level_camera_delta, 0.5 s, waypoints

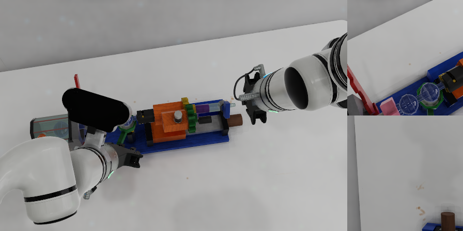R 139 642 360, -7 90 42, 14 43 -89, 0. L -92 699 281, 15 87 47, 95 1 -32, 16. Camera 785, 0 89 46, 100 0 0

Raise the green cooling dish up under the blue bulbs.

R500500500500500500500 L488501501500500500499
